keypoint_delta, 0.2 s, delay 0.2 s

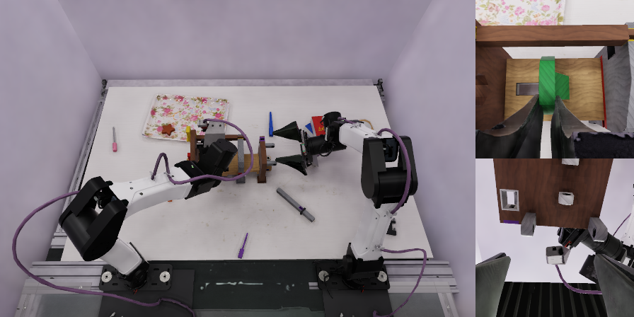R 130 808 544, -94 35 -1, 3 7 -100, 85. L -66 830 525, -1 50 86, 100 -1 1, 14. Camera 952, 0 85 53, 100 0 0

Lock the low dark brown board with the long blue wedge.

R502456500509533492534549487 L500500500486500500514500500
